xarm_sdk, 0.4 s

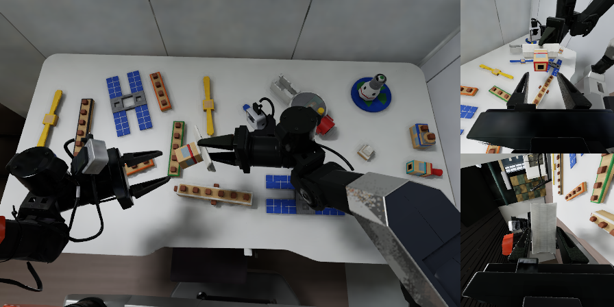R 346 83 202, 3 98 -17, -15 -17 -97, 43. L 303 167 206, 43 -89 -18, -87 -46 19, 52. Camera 178 23 690, 32 2 -95, 8 -100 0
right.set_servo_cartesian([345.7, 82.7, 202.0, -100.0, 8.1, -2.9])
right.set_gripper_position(388)
left.set_servo_cartesian([303.5, 167.3, 205.6, 132.6, -74.8, -16.0])
left.set_gripper_position(469)

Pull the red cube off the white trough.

right.set_servo_cartesian([345.4, 82.8, 201.8, -100.0, 8.1, -2.9])
right.set_gripper_position(0)
left.set_servo_cartesian([318.4, 144.1, 202.4, 130.7, -75.0, -14.7])
left.set_gripper_position(465)
